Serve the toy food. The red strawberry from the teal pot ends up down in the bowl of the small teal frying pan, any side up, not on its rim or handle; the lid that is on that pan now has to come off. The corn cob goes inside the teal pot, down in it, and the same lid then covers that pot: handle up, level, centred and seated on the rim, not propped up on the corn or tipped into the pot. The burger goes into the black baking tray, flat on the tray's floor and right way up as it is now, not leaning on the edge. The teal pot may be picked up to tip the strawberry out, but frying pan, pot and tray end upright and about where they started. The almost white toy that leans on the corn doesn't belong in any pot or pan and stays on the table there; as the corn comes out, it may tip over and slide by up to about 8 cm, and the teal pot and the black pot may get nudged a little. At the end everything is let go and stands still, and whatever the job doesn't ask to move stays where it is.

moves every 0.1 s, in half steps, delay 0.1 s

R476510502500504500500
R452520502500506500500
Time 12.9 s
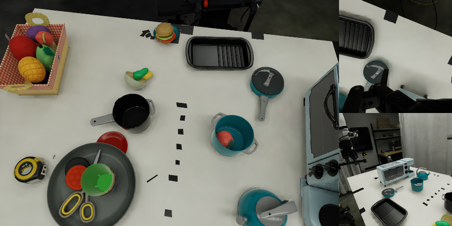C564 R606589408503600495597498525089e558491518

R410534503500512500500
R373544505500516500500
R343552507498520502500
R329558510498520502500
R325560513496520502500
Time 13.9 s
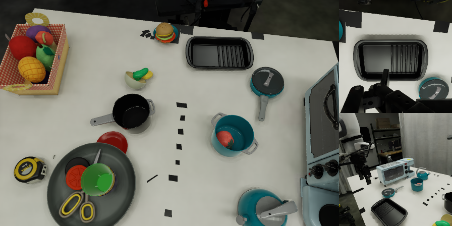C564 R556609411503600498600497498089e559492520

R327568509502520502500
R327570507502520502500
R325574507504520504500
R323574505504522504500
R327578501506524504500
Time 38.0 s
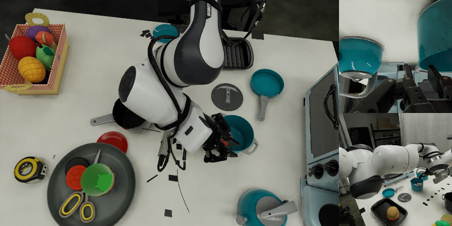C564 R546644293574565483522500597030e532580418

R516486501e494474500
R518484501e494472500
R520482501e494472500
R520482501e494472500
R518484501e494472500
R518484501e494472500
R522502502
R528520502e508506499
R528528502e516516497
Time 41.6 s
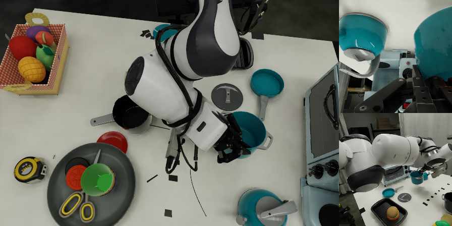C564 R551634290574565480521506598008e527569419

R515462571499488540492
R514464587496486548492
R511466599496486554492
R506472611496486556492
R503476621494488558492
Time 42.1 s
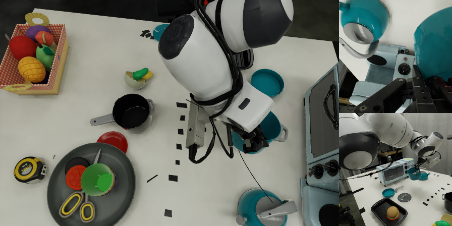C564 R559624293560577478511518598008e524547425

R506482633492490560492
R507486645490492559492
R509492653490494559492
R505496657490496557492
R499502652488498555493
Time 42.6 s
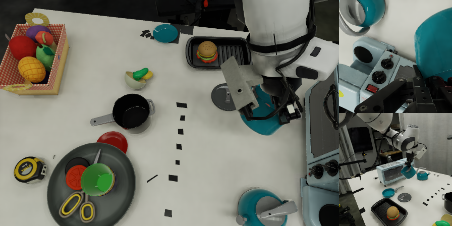C564 R570618306538588473492532594007e530522435

R493506644486500553493
R490512630484502551493
R489512618483502547493
R488514603483502543493
R485512593481504539493
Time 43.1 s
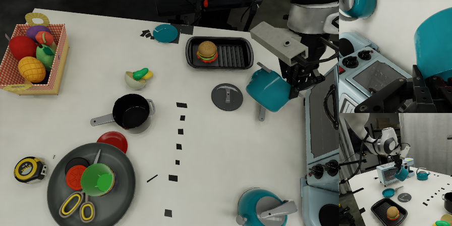C564 R579620323514592463474539588007e544506445

R484514579481504535493
R483516571482504531493
R484518559482504527493
R482518549480504523493
R481518541480506521493
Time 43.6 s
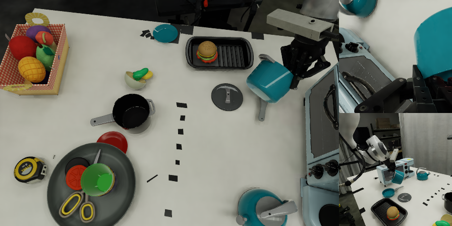C564 R584626333496588452458542580007e557502448

R481518535481506519493
R482514527481506519493
R481514519481506519493
R481512513481508519493
R481514511479508518493
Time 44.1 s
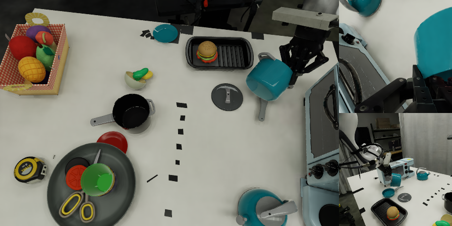C564 R587631339487580442448545573007e564502448

R483518513478508520493
R485522519478508520493
R488522525476508522493
R490520529476508522493
R486514527476508522493
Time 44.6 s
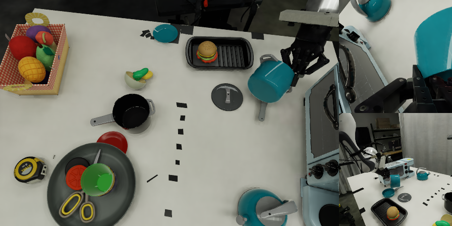C564 R590636340477569431439546565007e569504447

R480508525476510520493
R476504522476510520493
R474504522476510520493
R476504522476508522493
R476504522474508522493
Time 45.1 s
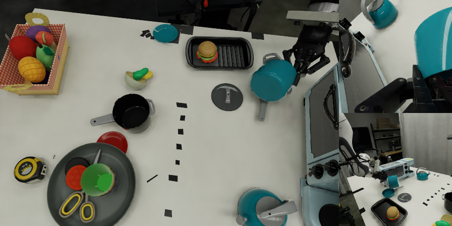C564 R594638343468554422433544559007e575506445

R476504522477508518493
R474504522479508516493e534516497
R471502518483508513493e526510498
R467498514487508509493
R461494509492508505493
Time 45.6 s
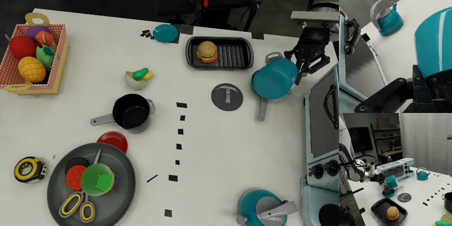C564 R597641345462541417427542554007e582510443

R455490507494508502493
R454488505494510500493
R454488505494510500493
R456490505494508500493
R457490507496508500493
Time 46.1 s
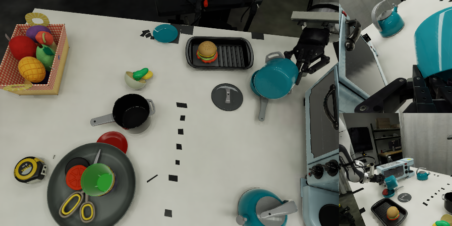C564 R597641345462539416426542553007e583511443

R457490507496508500493
R457490507496508500493
R457490507496508500493
R457490507496508500493
R463492507496508500493
R475492510
R489490509
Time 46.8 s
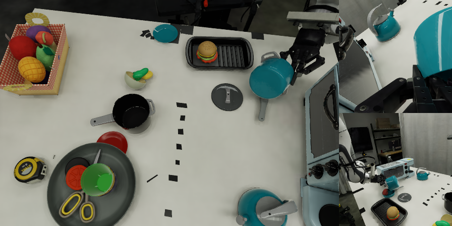C564 R593641345459538417428543555007e583511442

R495490508
R496490506
R496490506
R496490506
R496490506
R496492506
R496494506
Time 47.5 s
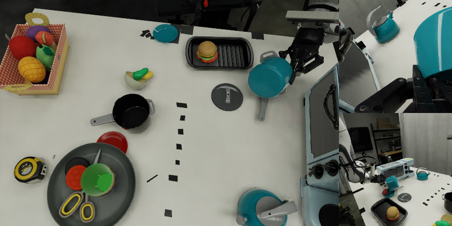C564 R592640346459537417428543555007e583511443

R498498504
hold
hold
hold
hold
R494498496509500491493
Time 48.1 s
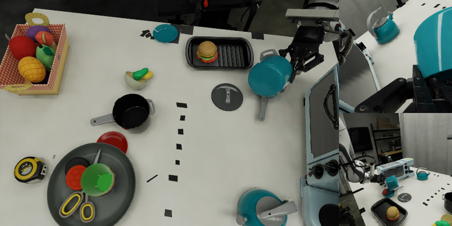C564 R592639346459537417428543555007e582510444

R489492491515500483493
R481484483528500470493
R474474476537500459493
R464462469544500453493
R459452463546500449493
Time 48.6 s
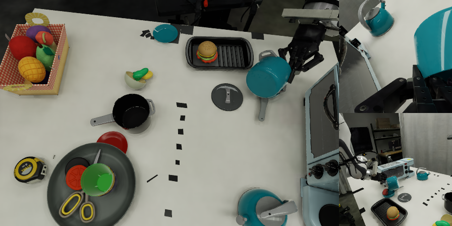C564 R590638345465554423436547561007e576506447

R461450461542502451493
R467452461539502455493
R475458464533502460493
R483462465529502464493
R484464467522500468493
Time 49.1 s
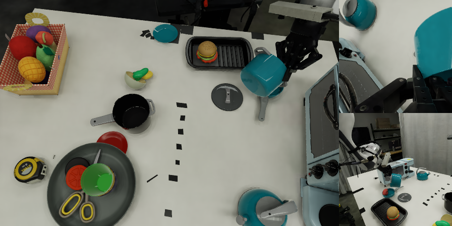C564 R582629340482580443456546577007e564500451

R482464469520500469493
R480464472518500471493
R478466476518500473493
R474468472516498473493
R468472470516500475493
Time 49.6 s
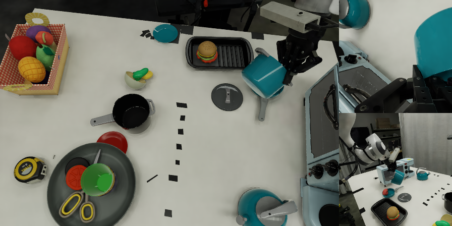C564 R578623334497589455471542586007e557500452

R463476459516502473493
R462476443516502471493
R461482425518504467493
R459490409519504463493
R456500392519506457493
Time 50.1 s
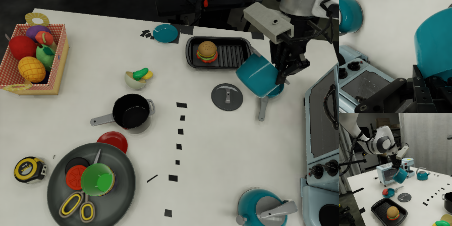C564 R571618331510594467483534592007e548501452

R450508384518508451493
R447518376516510445493
R443526370516510443493
R443540372517512439493
R443548373515514437493
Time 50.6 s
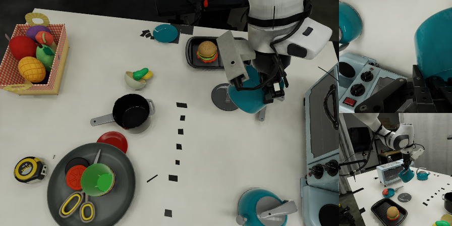C564 R562620317531593479499522598007e535514440

R445562382513516435493
R444570390513518433493
R445574402511518435493
R444572410509518438493
R450566422504516448493
